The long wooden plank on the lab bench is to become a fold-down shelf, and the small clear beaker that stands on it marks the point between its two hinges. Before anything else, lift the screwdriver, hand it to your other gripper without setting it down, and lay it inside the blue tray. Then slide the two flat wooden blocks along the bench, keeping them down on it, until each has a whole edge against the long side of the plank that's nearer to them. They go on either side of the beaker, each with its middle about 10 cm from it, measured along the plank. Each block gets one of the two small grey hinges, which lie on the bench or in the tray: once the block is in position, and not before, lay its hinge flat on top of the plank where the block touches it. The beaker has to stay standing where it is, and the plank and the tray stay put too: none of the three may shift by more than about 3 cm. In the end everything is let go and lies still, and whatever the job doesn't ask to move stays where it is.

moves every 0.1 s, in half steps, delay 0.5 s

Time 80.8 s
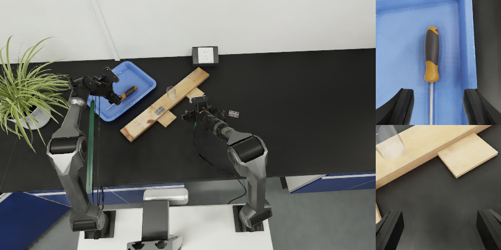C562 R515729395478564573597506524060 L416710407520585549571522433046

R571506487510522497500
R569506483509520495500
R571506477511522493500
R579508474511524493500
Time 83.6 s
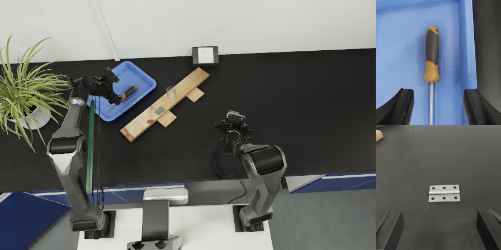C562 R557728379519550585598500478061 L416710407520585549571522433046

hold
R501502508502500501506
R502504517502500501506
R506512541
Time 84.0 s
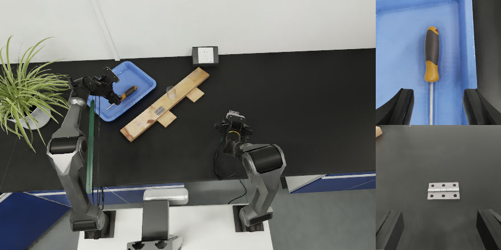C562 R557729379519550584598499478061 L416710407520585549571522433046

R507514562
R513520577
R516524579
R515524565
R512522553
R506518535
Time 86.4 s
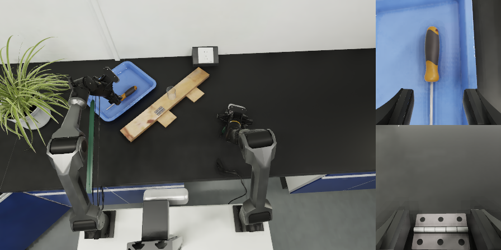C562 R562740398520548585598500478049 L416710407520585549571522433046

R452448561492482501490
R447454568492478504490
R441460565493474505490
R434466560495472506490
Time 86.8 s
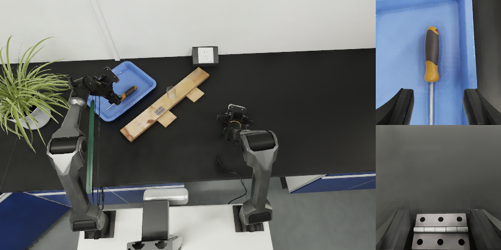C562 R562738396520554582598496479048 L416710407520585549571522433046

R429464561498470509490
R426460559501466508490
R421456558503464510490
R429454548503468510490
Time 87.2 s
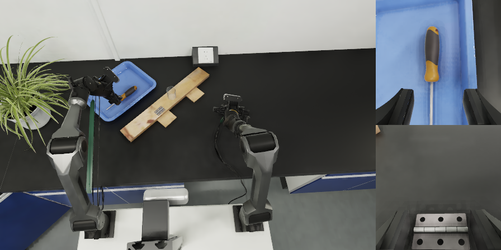C562 R554733406511560579599496489048 L416710407520585549571522433046

R426454546502464507490
R421450545502460507490
R437454534501466506490
R435452528502464504490
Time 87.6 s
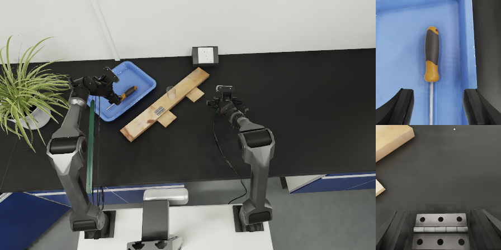C562 R543732416495562578600500507048 L416710407520585549571522433046

R432450528505460504490
R425444525508454506490
R425440520509454507490
R444442512508466509490
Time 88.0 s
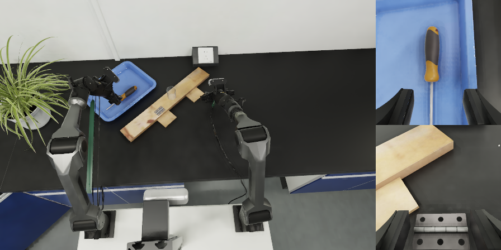C562 R532730424478562575597503526048 L416710407520585549571522433046

R451436507511472511490
R456434504512474514490
R456430504512476514490
R462430503510480516490
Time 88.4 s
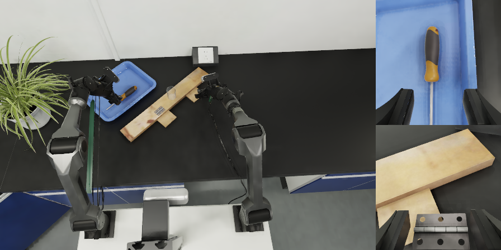C562 R521730429462562568588501548048 L416710407520585549571522433046

R466430498509482515490
R468432498509484515490
R470430496509486515490
R470428496509486517490
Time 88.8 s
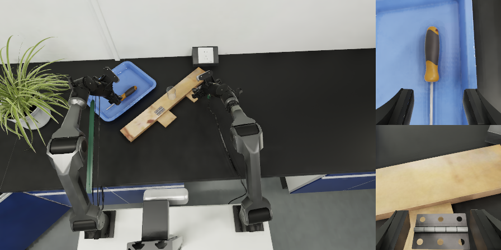C562 R515729430452560564579499561048 L416710407520585549571522433046

R472430496508488516490
R474428495508488516490
R474428495508488516490
R477430494506490518490
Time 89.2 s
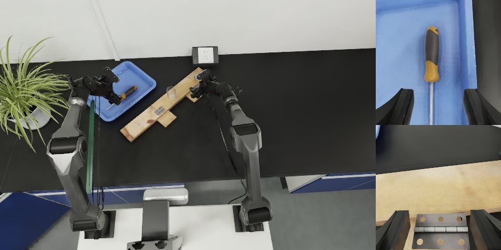C562 R512728431446558562574497567048 L416710407520585549571522433046

R479432494505494517490
R485434493503496515490
R485434493503496515490
R485434493503496515490
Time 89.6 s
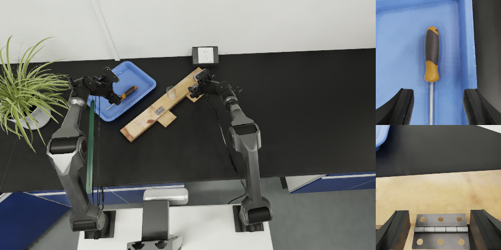C562 R510727432443556560571496571048 L416710407520585549571522433046

R485434493503496515490
R487438494503498512490
R491450498503498510490
R496470499502500507490
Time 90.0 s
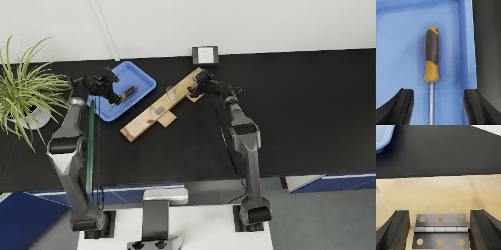C562 R509726432442555560570496572048 L416710407520585549571522433046

R498490499
hold
R501508498
R501510498
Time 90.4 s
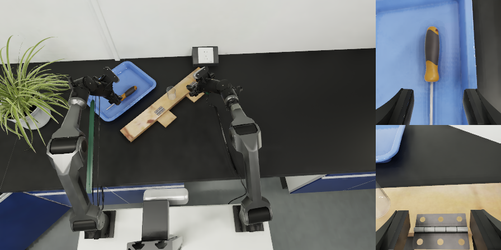C562 R508720431438551560569498573048 L416710407520585549571522433046

R501506498
R502504501
R502502501
hold
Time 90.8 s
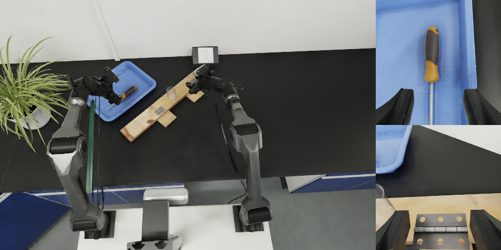C562 R507718431437549560569500573048 L416710407520585549571522433046

hold
R498506506
R494514511
R485532522
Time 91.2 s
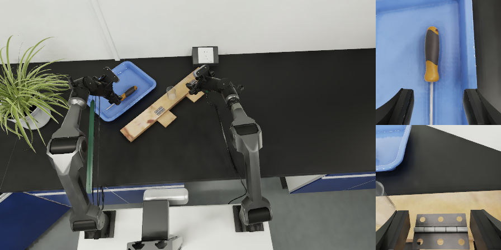C562 R507718431437550560569500573048 L416710407520585549571522433046

R475550529
R471562528
R467566525
R469556516
R474544513
R482534506
R488524506
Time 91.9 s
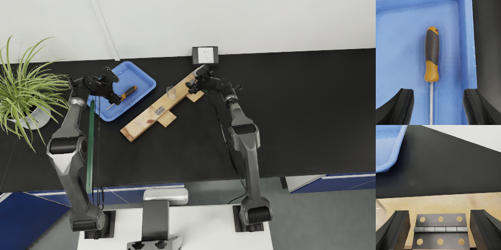C562 R506724435437549560570500572048 L416710407520585549571522433046

R492516504
R493510505
R493504505
R492502504
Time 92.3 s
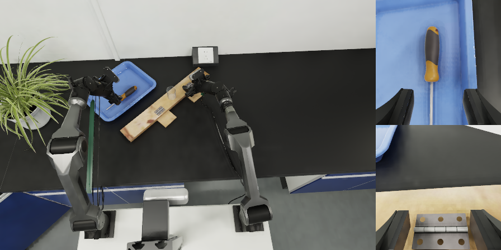C562 R502733437437550559569501573048 L416710407520585549571522433046

R493502502503500500514
R493502502503500500513
R493502502503500500509
R493502502
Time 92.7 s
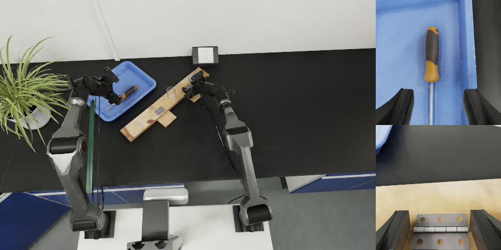C562 R502735437437550559569501573048 L416710407520585549571522433046

R493502502
R496502502
R498496499
R501490496
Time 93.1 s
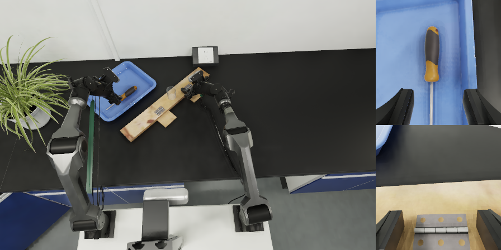C562 R502735437437550559569501573060 L416710407520585549571522433046

R505476494
R509464489
R519444479
R529428470
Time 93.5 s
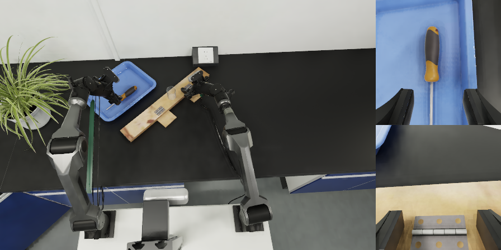C562 R502735438437549560569500572060 L416710407520585549571522433046

R545426459
R560432453
R551454464
R535472474
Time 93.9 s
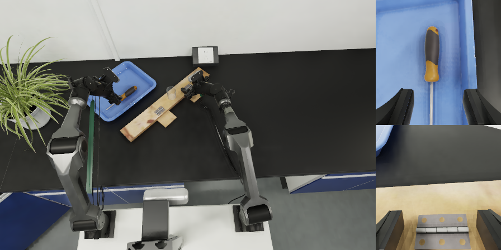C562 R502733436437551559569500573060 L416710407520585549571522433046

R522486482
R514494483
R510498487
R509498492
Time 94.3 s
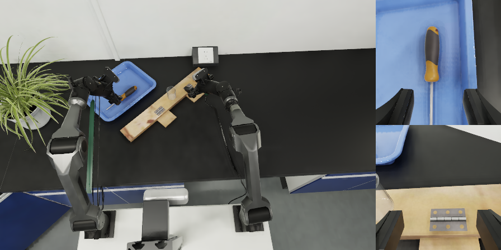C562 R509721429437549560569500572060 L416710407520585549571522433046

R505500494
R505500494
R505500494
R505500494
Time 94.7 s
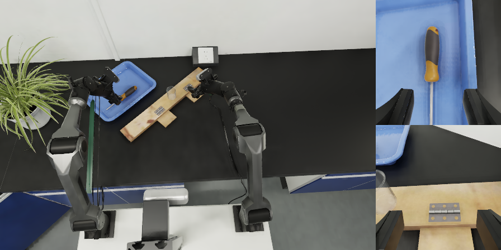C562 R511719428438549561569499572060 L416710407520585549571522433046

R504500495
R502500497
R498500496
R498502496
R498500496
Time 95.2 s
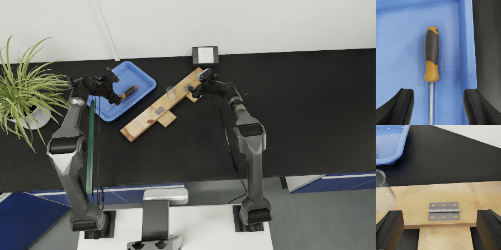C562 R512719428438549561570499572060 L416710407520585549571522433046

R497500498
hold
hold
hold
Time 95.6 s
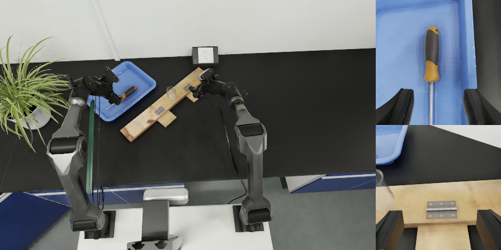C562 R512719428438549561570499571060 L416710407520585549571522433046

hold
hold
hold
hold
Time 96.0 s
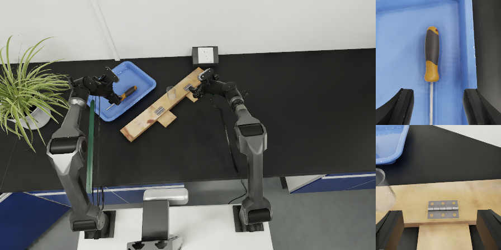C562 R512719427438549561569499572060 L416710407520585549571522433046

hold
hold
hold
hold
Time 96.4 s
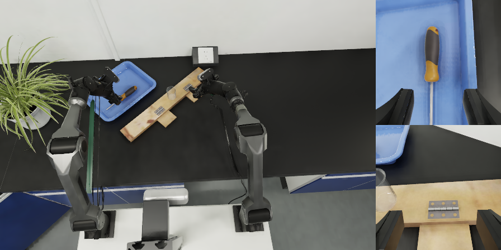C562 R512719427438549561569500572060 L416710407520585549571522433046

hold
hold
hold
hold
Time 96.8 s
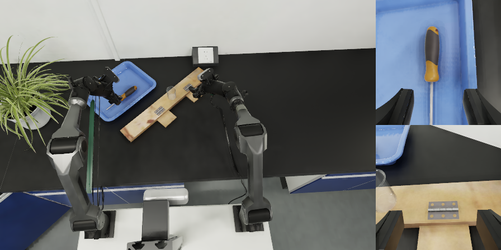C562 R512719427438549561569499572060 L416711407520585549571522433046

done
